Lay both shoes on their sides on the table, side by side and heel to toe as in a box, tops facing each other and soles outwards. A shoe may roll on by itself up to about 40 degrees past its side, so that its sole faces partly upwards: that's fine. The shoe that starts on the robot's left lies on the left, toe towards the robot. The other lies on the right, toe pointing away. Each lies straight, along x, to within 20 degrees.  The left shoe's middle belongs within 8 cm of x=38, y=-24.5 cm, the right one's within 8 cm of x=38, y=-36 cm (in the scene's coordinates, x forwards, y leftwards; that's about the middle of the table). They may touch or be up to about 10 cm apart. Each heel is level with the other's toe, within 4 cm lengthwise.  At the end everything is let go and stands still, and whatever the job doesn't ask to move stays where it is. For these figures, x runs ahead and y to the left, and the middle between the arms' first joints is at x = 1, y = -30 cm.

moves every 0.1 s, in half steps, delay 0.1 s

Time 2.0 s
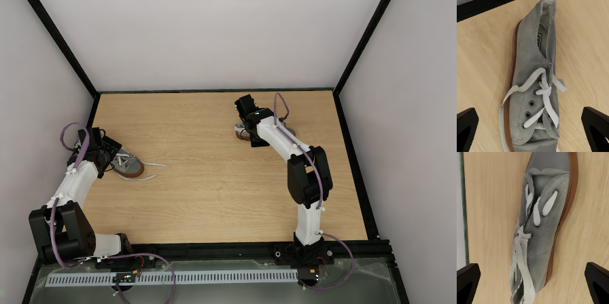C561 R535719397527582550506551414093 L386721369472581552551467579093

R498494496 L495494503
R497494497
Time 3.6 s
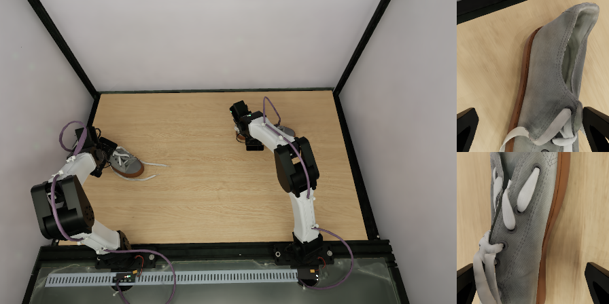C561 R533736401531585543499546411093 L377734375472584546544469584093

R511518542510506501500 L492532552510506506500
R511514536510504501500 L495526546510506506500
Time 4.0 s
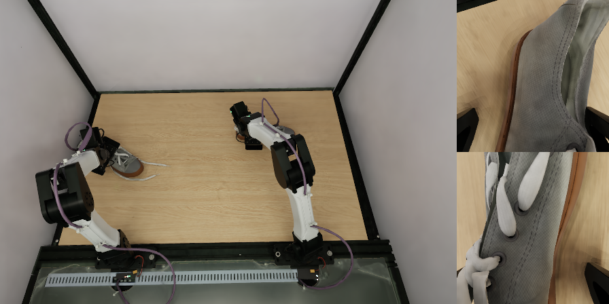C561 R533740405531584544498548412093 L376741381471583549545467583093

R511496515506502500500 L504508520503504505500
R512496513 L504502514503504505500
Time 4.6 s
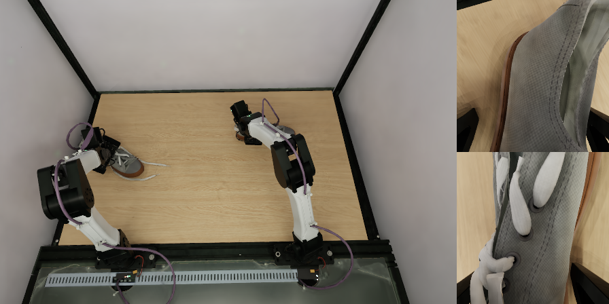C561 R533740408530583547496551414068 L375743383471582550545465582093

R511502499498502496460 L503498505
R511502499498502496460
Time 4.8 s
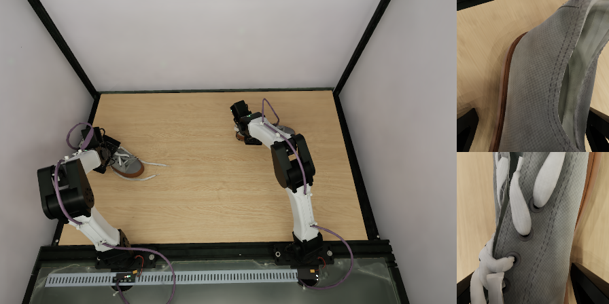C561 R533740408530583547496551414067 L375743383471581551546465582093

R511502499
R511502499
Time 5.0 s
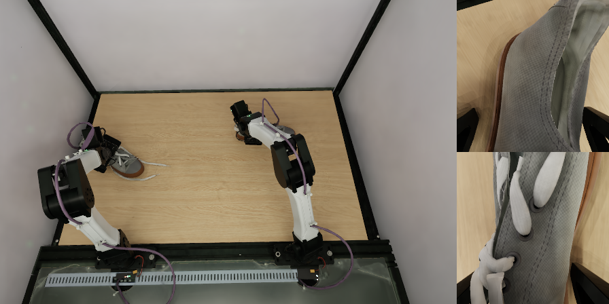C561 R533740408530583547496551414067 L375742384471581551547465581093

R511502499 L498504496
R508502499 L500504497
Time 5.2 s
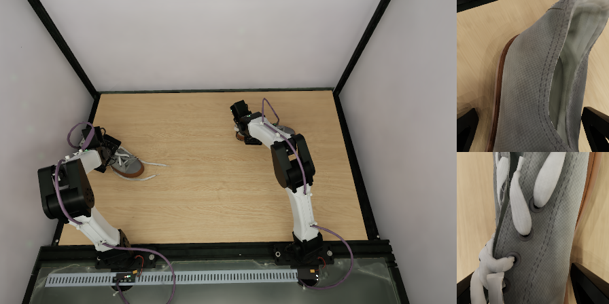C561 R533740408530583547496551414067 L375742384471580552547465581093

R508502499 L501504496499500502460
R508502499 L501504496498500499460
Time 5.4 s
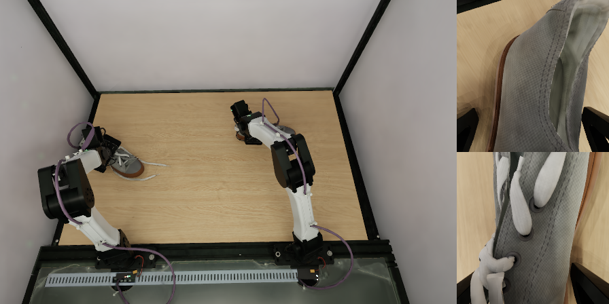C561 R533740408531583547496550414067 L375742384470580552547465581086

R507502498 L501504496498500499460
R507502498 L502504494498500499460
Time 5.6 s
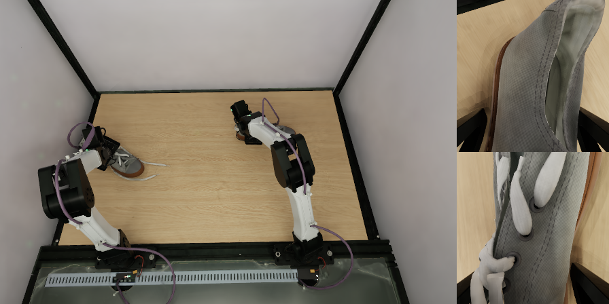C561 R534740408531583547496550414067 L375742384470580552548465581078

R507500498 L502504494498500499460
R505500497 L502504494498500499460
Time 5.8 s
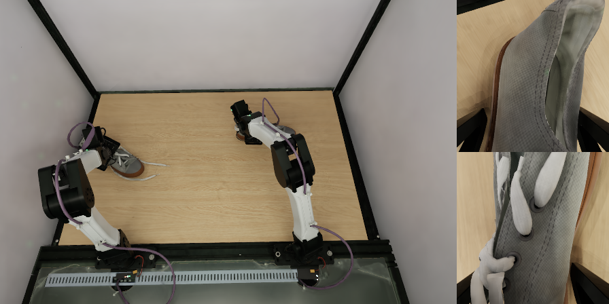C561 R534740408531583547496550414067 L375742384470580552548465581078

R504502498 L502504494
R504500498 L502504494
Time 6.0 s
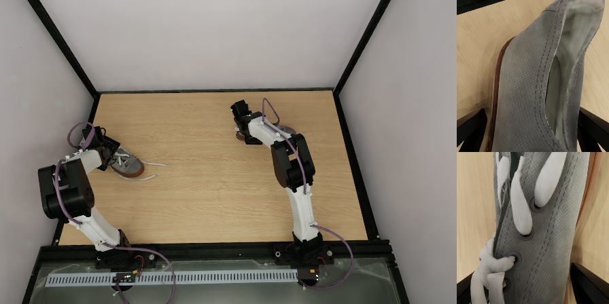C561 R534740408531583547496550414067 L375742384470580552548465581078

L504504495
L502504494
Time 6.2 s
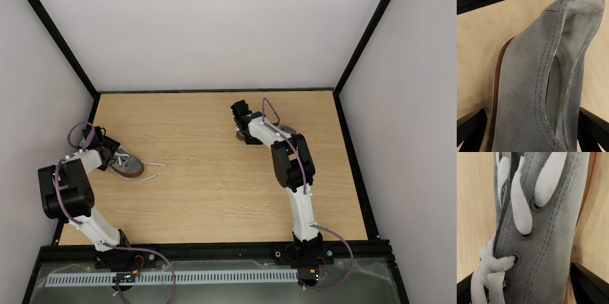C561 R534740408532582547496551414067 L375742384470580552548465581078

L502504494
L501504496
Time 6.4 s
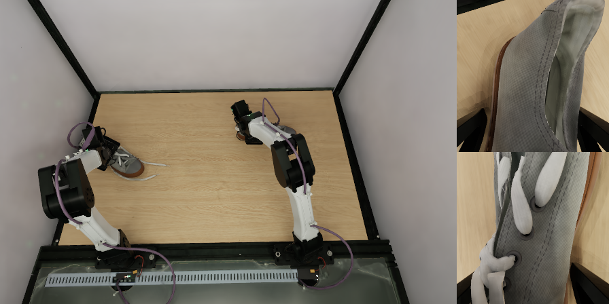C561 R534740408532582547496551414067 L375742384470580552548465581078

L502504494
L504504495
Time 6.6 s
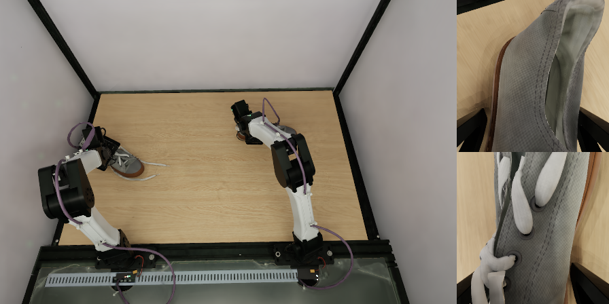C561 R535740408532582547496551414067 L375742384470580552548465581078

L502504494
L501504496
L501504496
R496502499 L504504495
R496502499 L504504495
R497502497 L502504494
L502504494
R497502497 L502504494
R497502497 L504504495
R497502497 L502504494
R497502497 L504504495
R497502497 L501504496
L504504495
L502504494
L504504495
L501504496
L501504496
R500488494 L504488495
R502476491 L510472495
R511454478497492500490 L527444497
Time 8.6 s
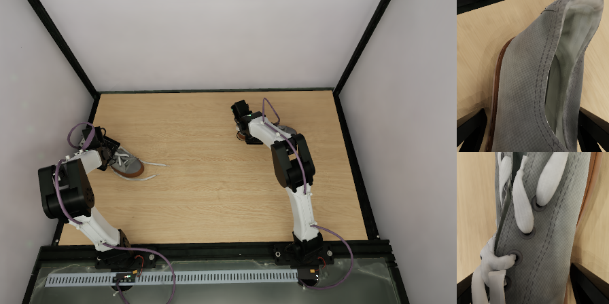C561 R535740408533582547497551414067 L375742384470580552548465581078

R522432466496486499490 L541416499494502500490
R530422454491470495490 L576394508486510509490
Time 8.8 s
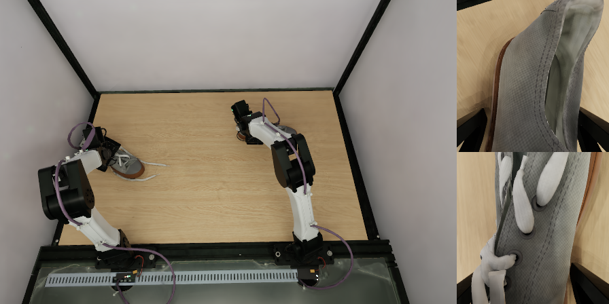C561 R536740407533582546498550413067 L377742382471582549548468582078

R527412457491454492490 L595372525484518518490
R514410472494442495490 L599380533481526531490
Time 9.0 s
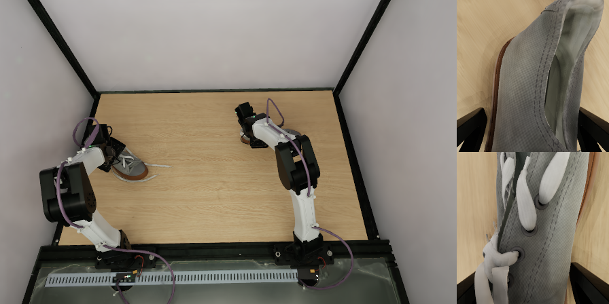C561 R541739401535584541504543410066 L384739381473586543552475582078

R498410487500434497490 L592400525474532539490
R490414496501430498490 L576430511468534546490
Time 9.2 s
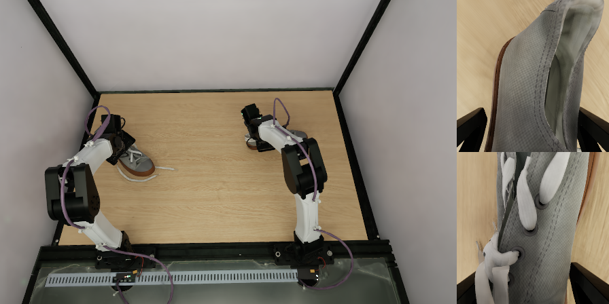C561 R545737396533586539516535408066 L395732384472586542562483577078

R489420498501428498490 L567454506462536552490
R487424502503426500490 L560470505460538558490
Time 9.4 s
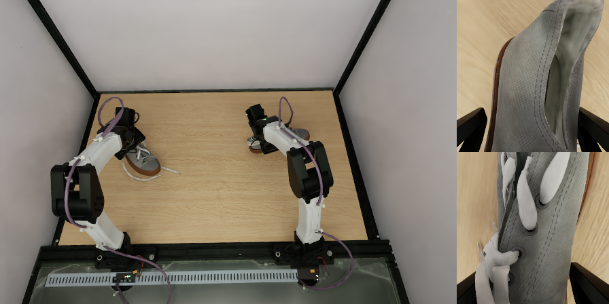C561 R547735393530588538530529409066 L403728385468587538571495570078

R487424502504426501490 L560472505462540562490
R487426502504426501490 L559464509467542565490
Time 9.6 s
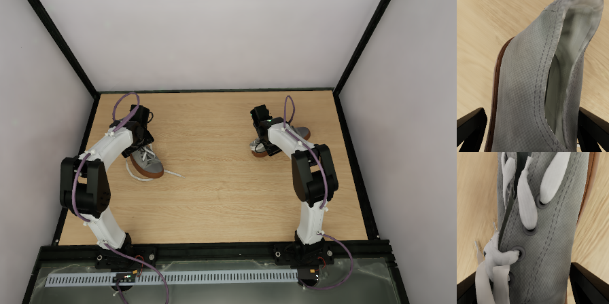C561 R549734390526589537544523413066 L410729385462587532578511562078

R486426504506426502490 L560458513473544567490
R486428504504426501490 L559458515476544570490
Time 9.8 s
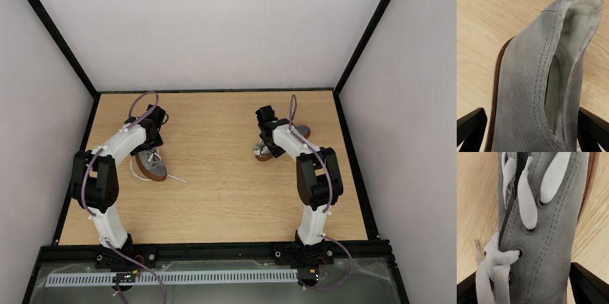C561 R551733388523591536557517420065 L417729385455584529583527550078

R489432498504426501490 L558458516478544571490
R488436495503424500490 L559458517481544574490
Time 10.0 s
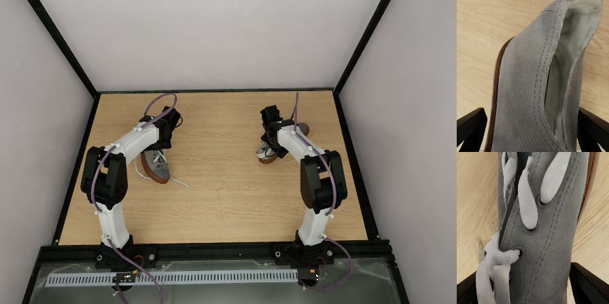C561 R552732386519592535569513429065 L424730385448580529583541537078

R489438491503424500490 L561456519484546576490
R491438492503426500490 L565454520488546577490
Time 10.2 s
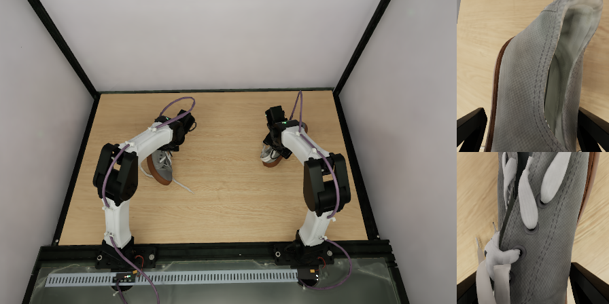C561 R554731383516593532579508440065 L431730386441574532581554524078

R492440491504428501490 L568454520492544578490
R495442488506436502490 L575458521496540571490
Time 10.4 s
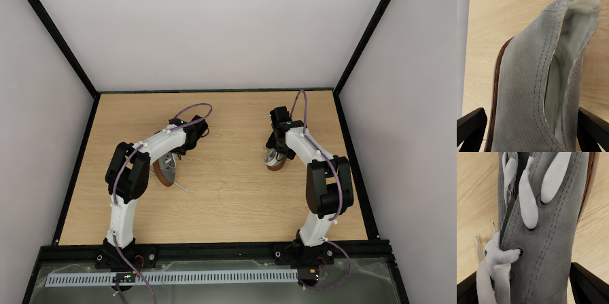C561 R556731380513595530588503452065 L438731386435566536574567511078

R496444483507442504490 L579462522500534567490
R494444489513456506490 L574470522502524552490
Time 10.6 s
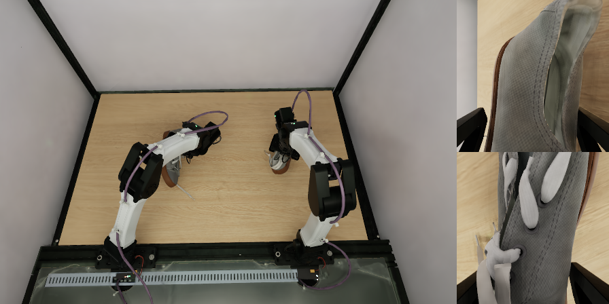C561 R558730377511596527593499464065 L446733387431558542565576502077

R490446496518468510490 L567478521504516544490
R481446510521478513490 L548484515506508532490
